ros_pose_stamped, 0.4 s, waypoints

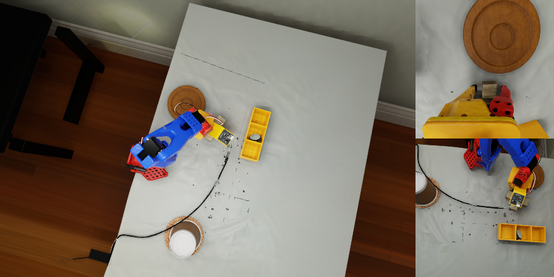R 87 133 16, 5 8 -100, 31 95 10, 39. Camera 136 -7 800, -4 13 -99, 97 26 0
pose: {position: {x: 0.0871, y: 0.1331, z: 0.0165}, orientation: {x: 0.158, y: 0.986, z: 0.046, w: 0.019}}
gripper: {position: 0.0391}

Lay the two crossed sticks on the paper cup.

pose: {position: {x: 0.0894, y: 0.1370, z: 0.0172}, orientation: {x: 0.158, y: 0.986, z: 0.048, w: 0.021}}
gripper: {position: 0.0000}
